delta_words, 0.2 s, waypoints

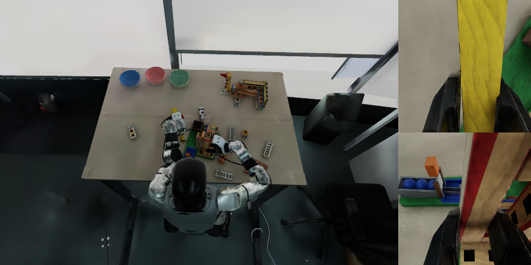R 66 1041 476, -84 50 21, 27 4 96, 25. L -84 1058 585, -6 94 33, 96 -3 27, 21. Camera 1139, 2 88 48, 100 -2 0

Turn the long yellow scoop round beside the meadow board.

R near 1 tipaway 0 close 25 L left 11 up 26 away 20 tipaway 7 cw 1 tipright 1 close 21
